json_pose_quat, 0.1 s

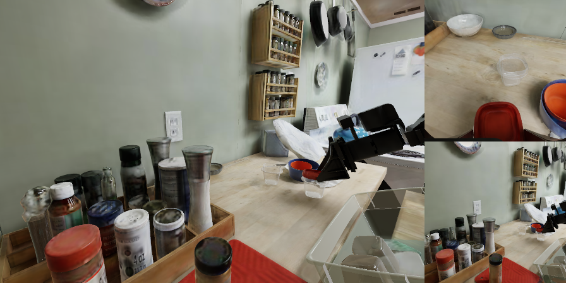R 321 85 70, 84 31 -44, 35 -94 0, 67. Camera 130 688 289, 74 -64 -20, -66 -75 -1
{"arm": {"position": [0.321, 0.085, 0.070], "rotation": [0.094, -0.834, -0.151, -0.522], "gripper": 0.067}}

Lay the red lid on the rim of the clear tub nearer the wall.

{"arm": {"position": [0.323, 0.085, 0.092], "rotation": [0.093, -0.835, -0.148, -0.522], "gripper": 0.060}}
